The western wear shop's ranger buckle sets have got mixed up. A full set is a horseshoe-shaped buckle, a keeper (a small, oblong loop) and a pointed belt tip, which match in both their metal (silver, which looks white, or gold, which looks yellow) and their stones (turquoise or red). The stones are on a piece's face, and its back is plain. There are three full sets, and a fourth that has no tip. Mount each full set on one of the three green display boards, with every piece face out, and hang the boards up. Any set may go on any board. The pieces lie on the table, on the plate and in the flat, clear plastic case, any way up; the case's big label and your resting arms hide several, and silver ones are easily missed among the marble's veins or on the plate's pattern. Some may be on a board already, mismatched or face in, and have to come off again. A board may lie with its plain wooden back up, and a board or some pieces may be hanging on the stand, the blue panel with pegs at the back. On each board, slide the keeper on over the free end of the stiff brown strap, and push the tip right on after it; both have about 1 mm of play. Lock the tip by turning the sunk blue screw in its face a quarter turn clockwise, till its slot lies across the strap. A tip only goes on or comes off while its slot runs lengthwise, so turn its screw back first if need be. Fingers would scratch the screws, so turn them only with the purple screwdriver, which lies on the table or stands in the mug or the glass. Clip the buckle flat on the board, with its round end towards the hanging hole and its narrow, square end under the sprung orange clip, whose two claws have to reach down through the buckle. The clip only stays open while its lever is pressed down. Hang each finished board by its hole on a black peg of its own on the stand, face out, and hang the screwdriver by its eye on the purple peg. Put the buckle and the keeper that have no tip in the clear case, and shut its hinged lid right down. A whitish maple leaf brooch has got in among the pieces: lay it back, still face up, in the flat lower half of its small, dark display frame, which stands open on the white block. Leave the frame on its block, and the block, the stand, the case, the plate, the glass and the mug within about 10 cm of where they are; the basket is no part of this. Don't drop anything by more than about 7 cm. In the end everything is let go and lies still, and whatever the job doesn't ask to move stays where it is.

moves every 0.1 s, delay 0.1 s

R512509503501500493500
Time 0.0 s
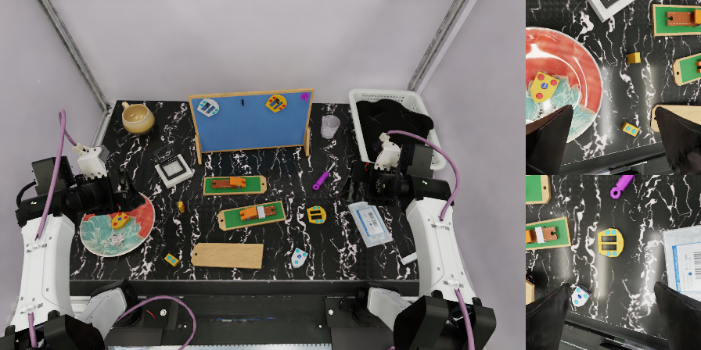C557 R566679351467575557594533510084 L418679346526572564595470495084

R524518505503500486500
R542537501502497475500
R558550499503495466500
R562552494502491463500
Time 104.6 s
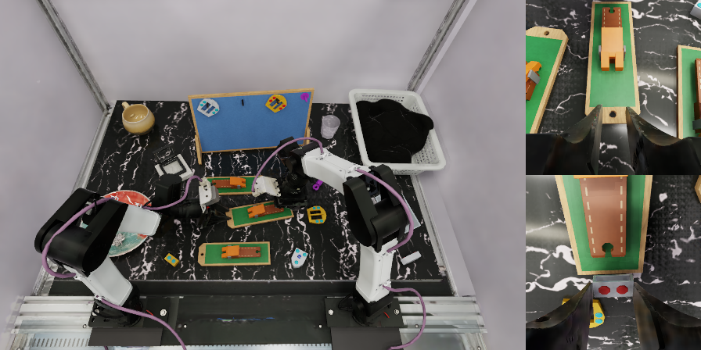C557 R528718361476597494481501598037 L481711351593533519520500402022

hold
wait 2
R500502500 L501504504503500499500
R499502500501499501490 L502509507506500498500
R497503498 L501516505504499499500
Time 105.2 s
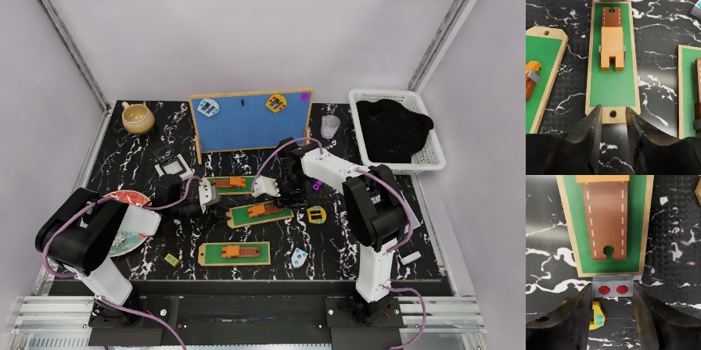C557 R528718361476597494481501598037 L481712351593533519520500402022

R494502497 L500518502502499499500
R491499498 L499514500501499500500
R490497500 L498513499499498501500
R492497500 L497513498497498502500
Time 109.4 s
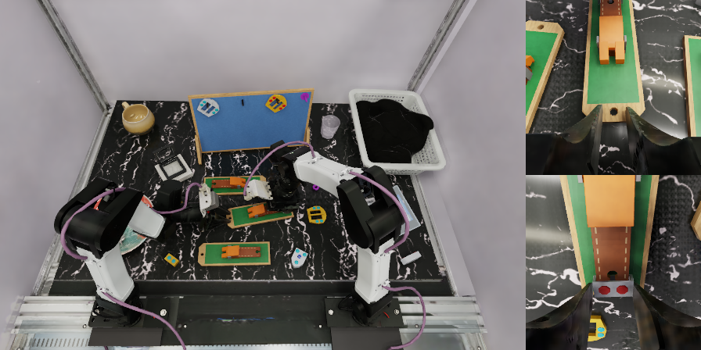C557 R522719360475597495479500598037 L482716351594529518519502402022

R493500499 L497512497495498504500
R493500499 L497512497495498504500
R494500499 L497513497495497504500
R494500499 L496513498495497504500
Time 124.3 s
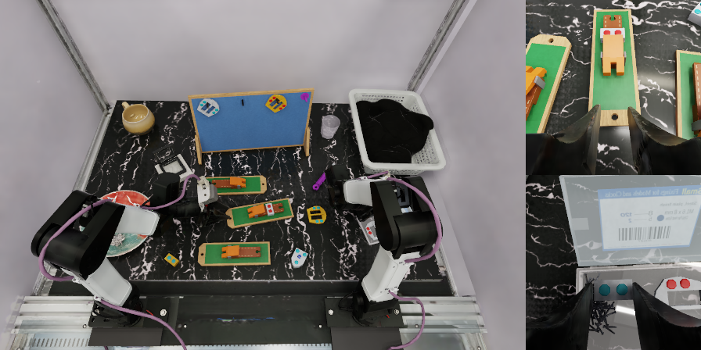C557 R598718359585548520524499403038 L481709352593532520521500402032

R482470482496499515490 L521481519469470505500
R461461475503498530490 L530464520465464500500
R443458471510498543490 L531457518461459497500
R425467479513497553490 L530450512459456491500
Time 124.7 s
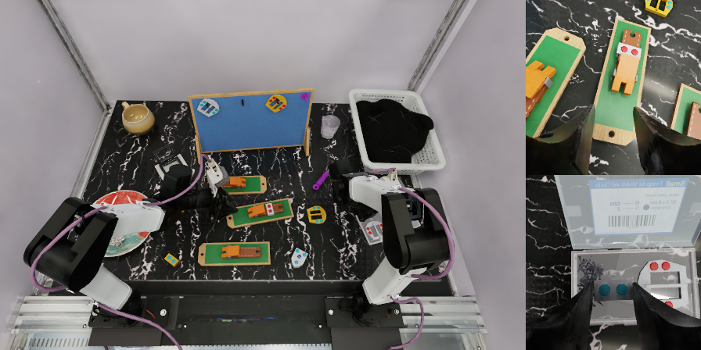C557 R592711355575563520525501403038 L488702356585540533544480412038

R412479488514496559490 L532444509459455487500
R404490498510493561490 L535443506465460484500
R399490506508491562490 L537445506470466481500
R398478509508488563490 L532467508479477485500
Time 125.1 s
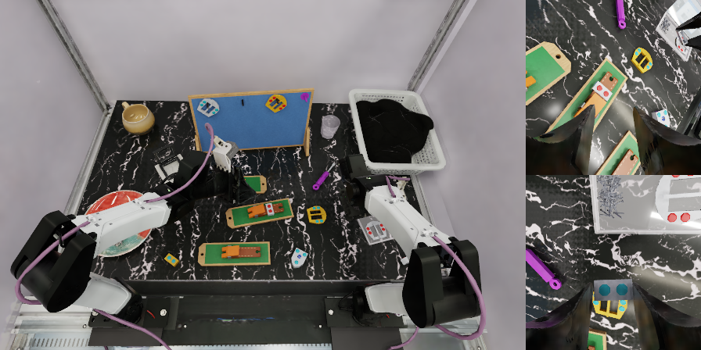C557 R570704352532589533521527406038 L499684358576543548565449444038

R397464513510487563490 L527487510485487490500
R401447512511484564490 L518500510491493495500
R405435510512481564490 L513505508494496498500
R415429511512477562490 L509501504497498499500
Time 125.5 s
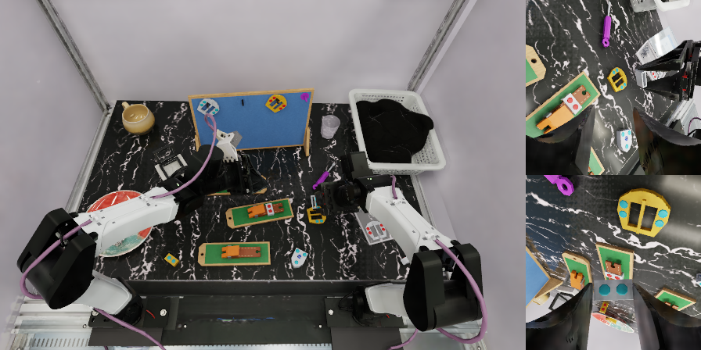C557 R543698355475590537511540409038 L506679360573543553566436461038

R423426513512474561490 L509495503
R440447523510473555490 L509495502
R453465533508474550490 L509495502
R471483534506481538490 L507496502
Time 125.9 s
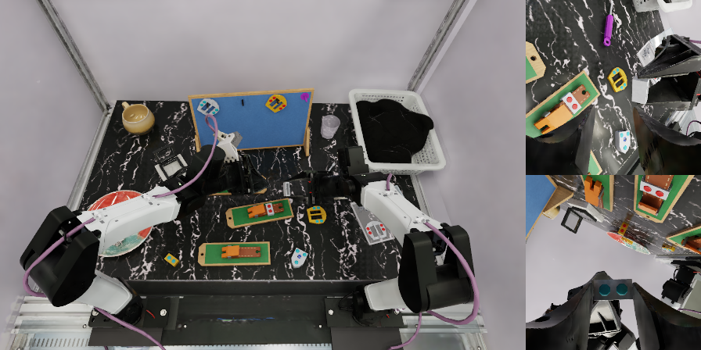C557 R522687359427562529505547412038 L506679360573543553566434463038

R483493528504487527490 L504499502
R491485515506492517490 L501502502
R494478508508495512490
R495476504509496508490
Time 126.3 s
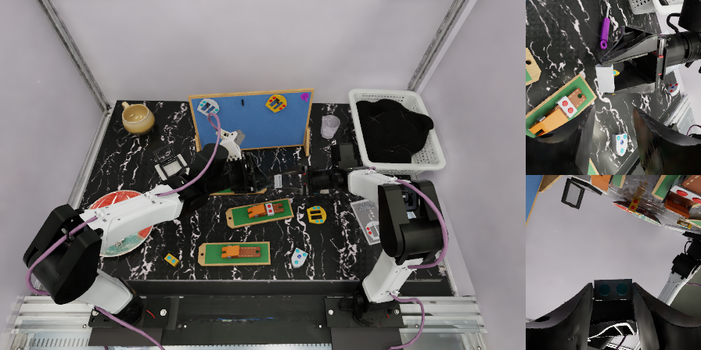C557 R517691367413545519503544410038 L508678361573543553566434463038

R496478502508497507490
R497481502506498505490
R497482502506498505490
R498485501505498504490
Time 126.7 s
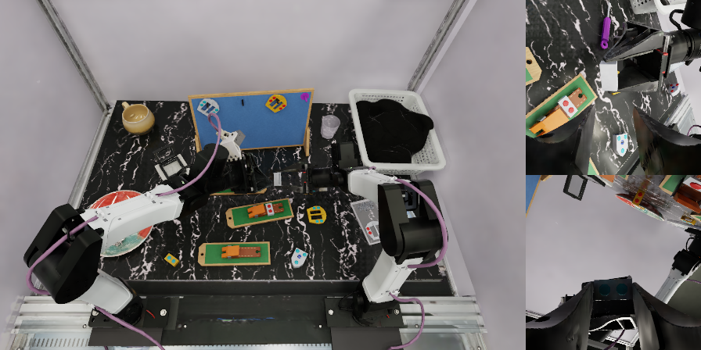C557 R516689367411541519503547412038 L508679361573543553566434463038

R498487501504499503490
R499490500503499502490
R500493500
R500495500
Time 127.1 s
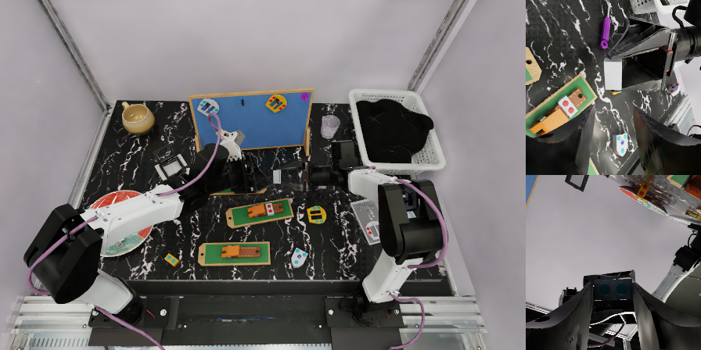C557 R515686368409538519503549413038 L508679361573543553566434463038

hold
hold
R500502499
R500502499
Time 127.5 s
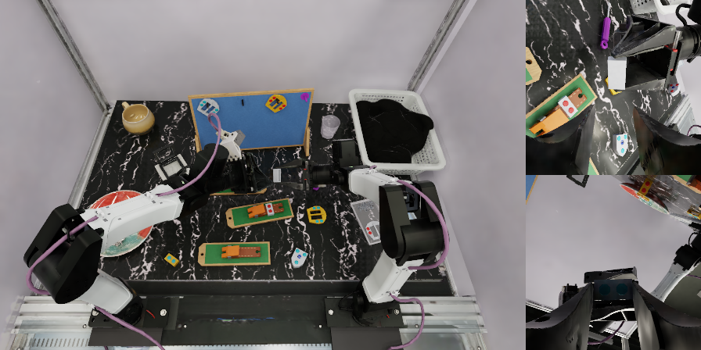C557 R515685368409537519503551414038 L508679361573543553566434463038

R500502499
R500502499
R500502499
R500502499
R500502499
R500502499
R500503499
R500503499
R500503499
R500503499
R500503500 L507497507503500496500
R500503499 L514496514505499493500
R500502500 L518501516504499494500
R500502499 L520505516503499496500
R500502500 L515501511503500497500
R500502500 L509495508503500497500
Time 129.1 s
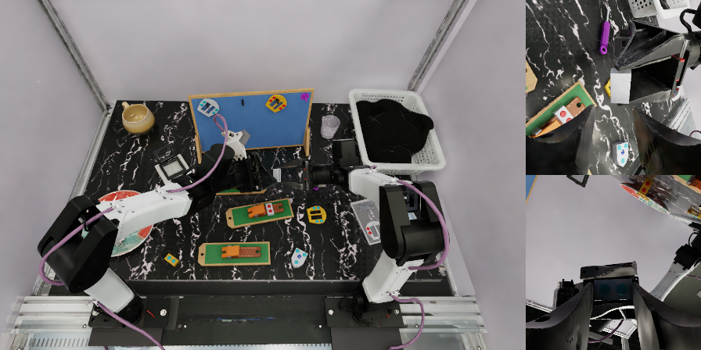C557 R515685368409537519503551414038 L512682364574542553565433463038

R500502500 L504492505503499497500
L502492505503499497500
L502493504503499497500
L502494504503499497500
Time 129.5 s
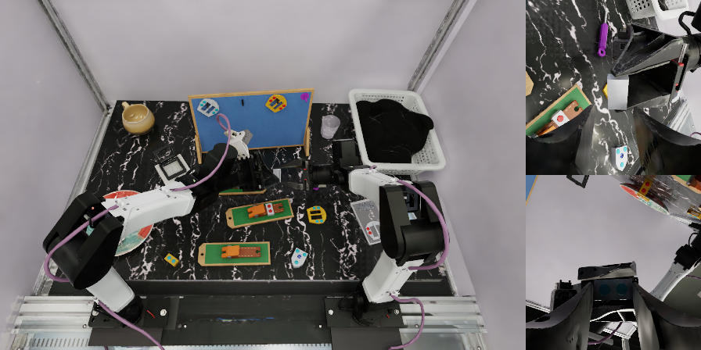C557 R515685368409537519503551414038 L513682365574541553564433463038

L501495504503499498500
L500498502
hold
L499503500
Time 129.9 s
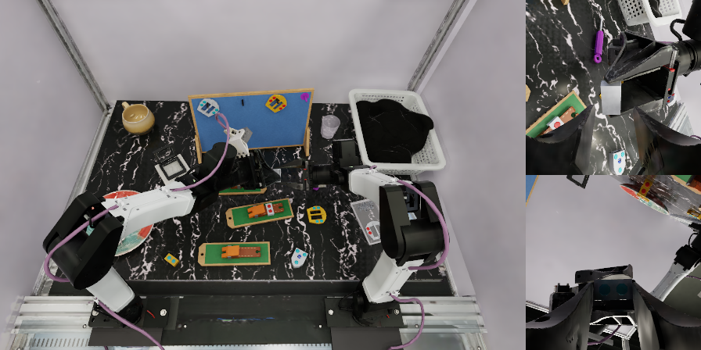C557 R515685368409537519502551414038 L514680366575538555562432461038

L499504499
L499505498
L499505498
L499505498
L499505498
L499504498
L499504498
L499504498
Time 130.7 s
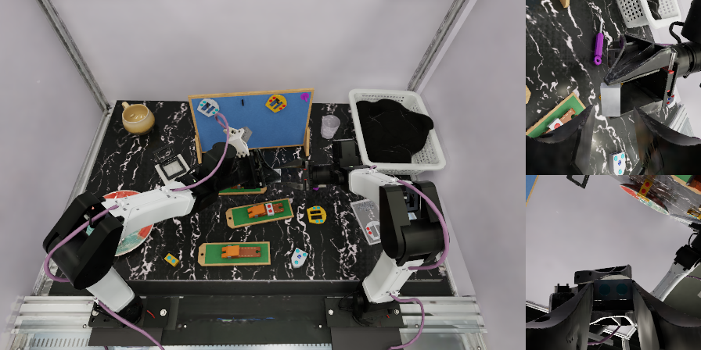C557 R515685368409537519502551414038 L514679366575537555562432461038

L499503498
L500502499
hold
hold
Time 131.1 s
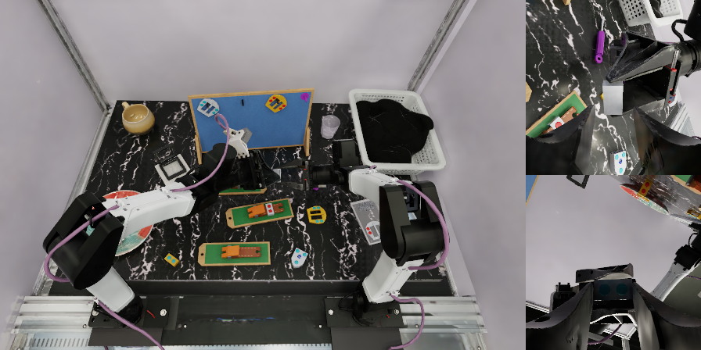C557 R515685368409537519502550414038 L514680366574538555563432461038

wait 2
L501501501
L502501502
L503502502
L504501503
L505499504
L506497505
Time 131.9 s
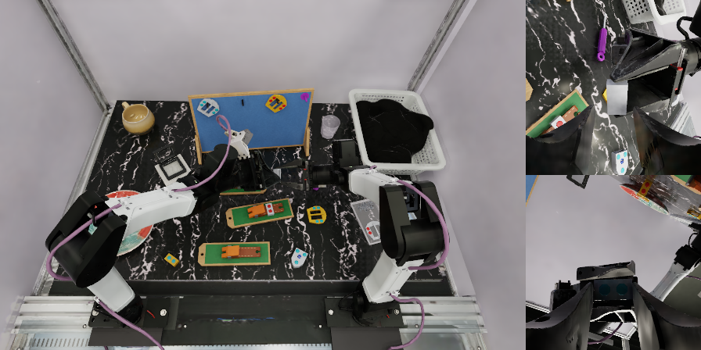C557 R515685368409537519502550414038 L514682366574539554563433462038

L507495507
L508492507
L508490507
L507490506
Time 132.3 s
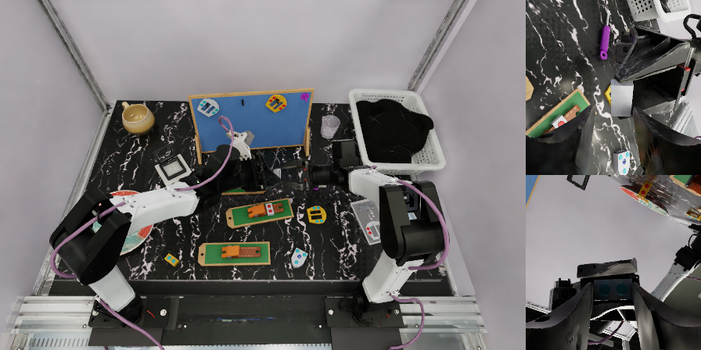C557 R515685368410538520502550414038 L515684366574541554564433463038

L506490505
L505490505
L505490505
L504491505
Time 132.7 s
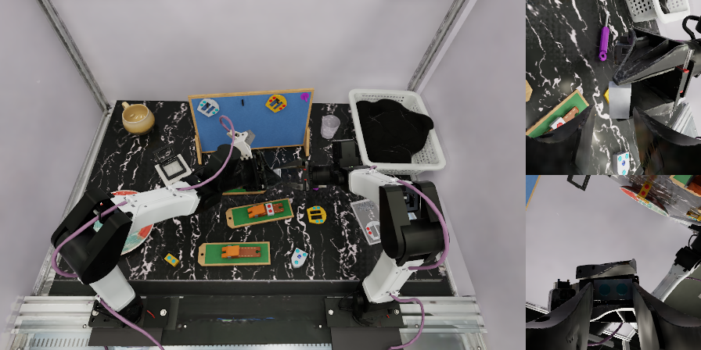C557 R515685368410538520502550414038 L515684366574540554564433463038

L503492504
L501493503
L500496502
L500497501
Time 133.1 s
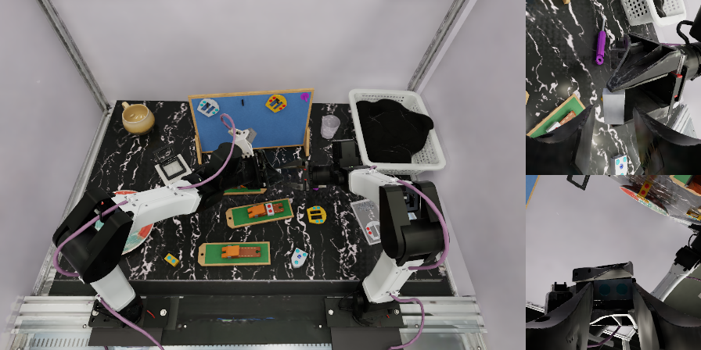C557 R515685368410538519502550414038 L516682367574539554563433462038

L500498501
hold
hold
L500499501499500500471
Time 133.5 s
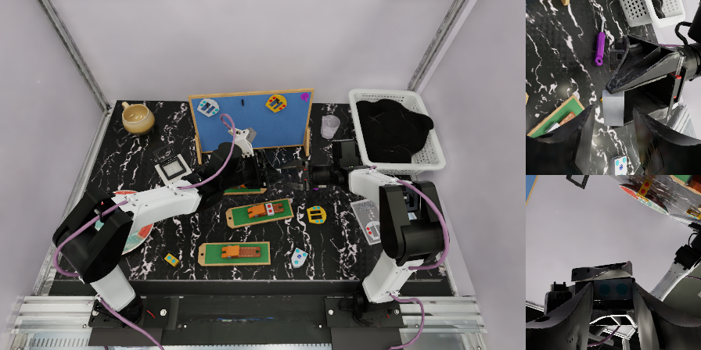C557 R515685368409538519503550414038 L516682367574538555563433461038

L499499500499500500471
L499500500499500500479
L500499499499501500490
L500499499499501500490
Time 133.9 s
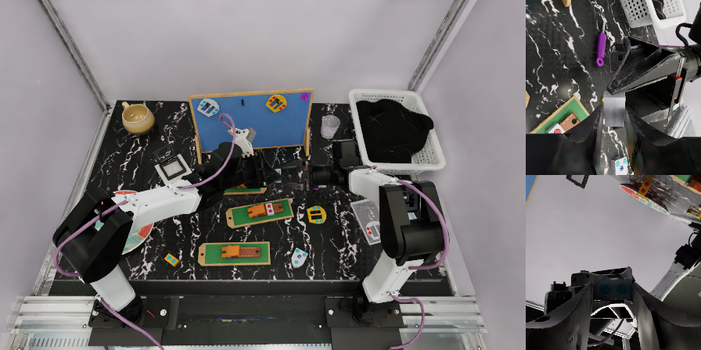C557 R515685368409537519502550413038 L516682368574539555564433462019

L501499499500501500490
hold
L501500498
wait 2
R501500501500501499514
R500500501500500499514
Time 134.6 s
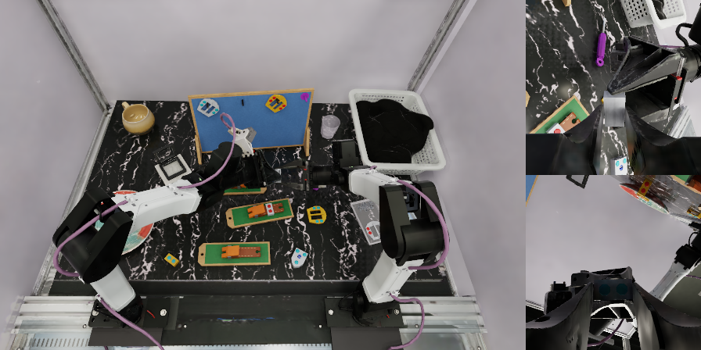C557 R515685368409537519502550413038 L516682368574539555564433462019

R500500501500500499512
hold
hold
hold
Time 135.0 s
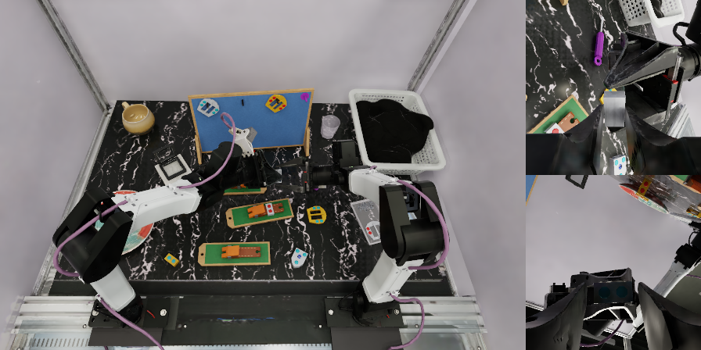C557 R515685368409538519502549413050 L517682367575538554563432461019

hold
R501501499499500500500
R501503496497500500500
R512499491494500500500
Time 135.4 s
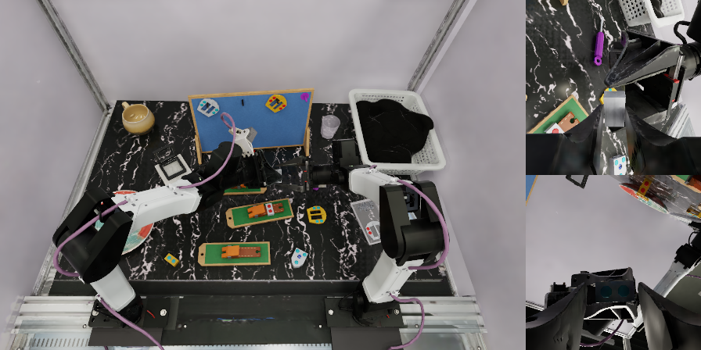C557 R515685368409538519503549413050 L517682367575538554563432461019

R522494486493500501500
R533487490498500501500
R537477495506500501500
R525475495509498502500
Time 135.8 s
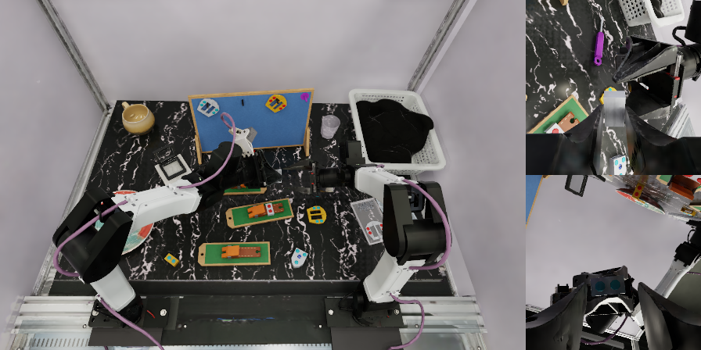C557 R522687367411541518501544410050 L517682367575538554563432461019

R511478492508497502500
R501484488504496503500
R499487490502497503500
R498487492502497504500
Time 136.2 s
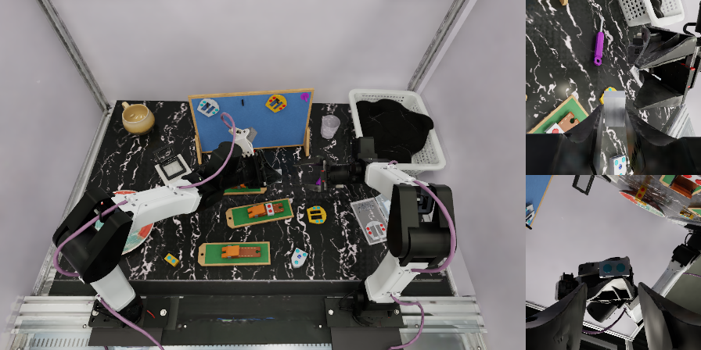C557 R528684367411541521502548412050 L517681367575538554563432461019

R498486493503498504500
R498487495503498503500
R499491496502499502500
R500497498
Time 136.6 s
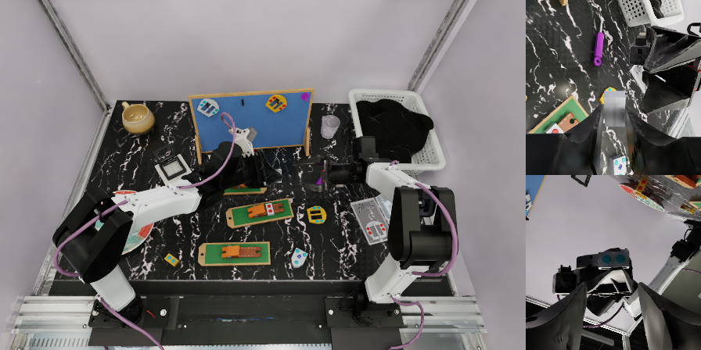C557 R527681366410539520502551414050 L517681367575538554563432461019

R500502499
R500503500
R500504500
R500504500
R500504500
R500503500
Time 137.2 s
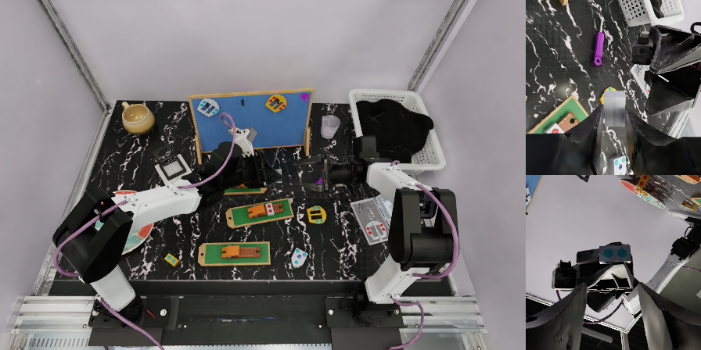C557 R527680366409537520502551414050 L517682367575538554563432461019

R500503500
R501503500
R500503500
R500503500
R500503500
R500503500
R500503500
R500503500
R501502501
R501502501
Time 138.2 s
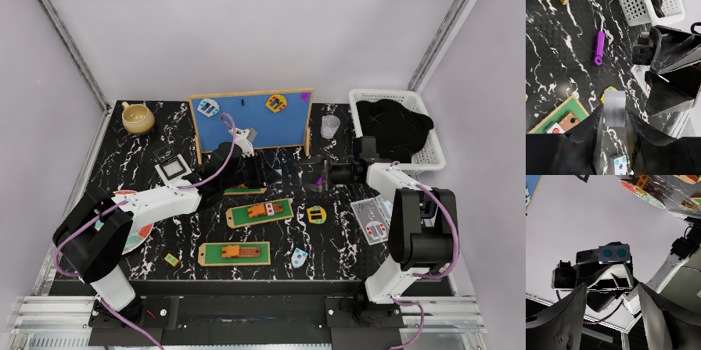C557 R527680365409538520502551414050 L517682367575539554563433461019

hold
R502494500498501497500 L499502499499500501490
R503486499497502494500 L498505498498500502490
R515485500509503481500 L501517494497504510490
R527483501524503469500 L504529489496507518490
R541486498538500457500 L511544481497517531490
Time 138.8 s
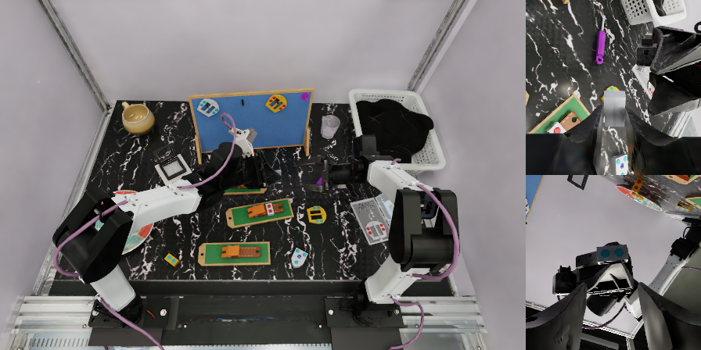C557 R528680365413545520505549413050 L516683367574541553564434461019

R553492496544498449500 L518552475499525541490
R560501494541495446500 L518553468503533546490
R563508492536493445500 L512554462504538549490
R570512488530492442500 L501550458505542548490
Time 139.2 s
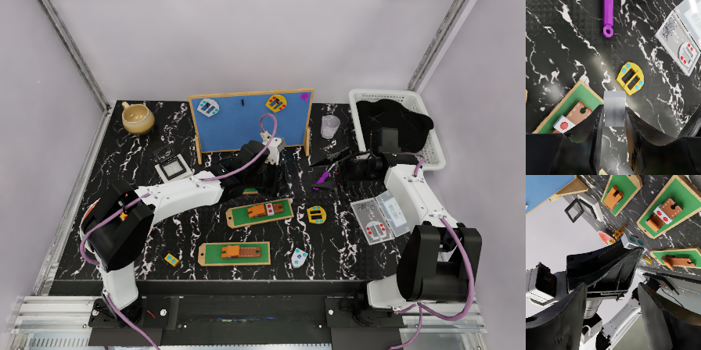C557 R541677363436565540531570436050 L525694361568562538570457443019

R576514484527491440500 L495545458505544547490
R582516476521490436500 L488538458504545543490
R587516470516489434500 L485532458503545540490
R587512466510488435500 L483527461502542534490
